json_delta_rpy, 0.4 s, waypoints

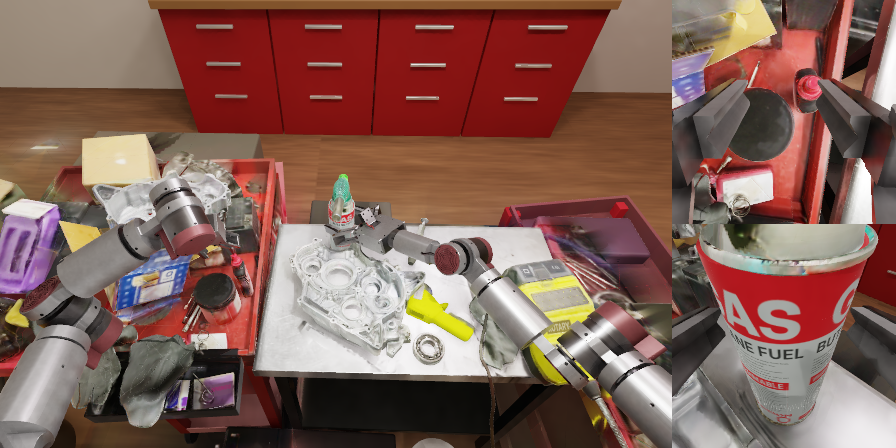R 678 73 101, 66 63 -41, 69 -72 1, 81. L 561 366 98, 37 9 -92, 23 -97 -1, 50. Camera -7 45 857, 66 4 -75, 4 -100 -1

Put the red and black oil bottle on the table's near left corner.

{"right": {"position": {"x": 0.0, "y": 0.0, "z": 0.1}, "grip": 1.00}, "left": {"position": {"x": 30.7, "y": -15.1, "z": -7.0}, "rotation": {"roll": 0.1, "pitch": -2.3, "yaw": 1.1}, "grip": 0.61}}
